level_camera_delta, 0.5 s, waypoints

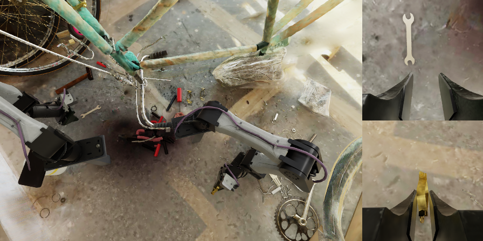R 164 919 -33, -59 37 -72, -79 -6 61, 18. L -514 882 299, 50 81 31, 55 -2 -84, 39. Camera 988, 0 96 29, 100 0 0

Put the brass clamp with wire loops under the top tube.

R560469630514427495482 L500500500500500500501
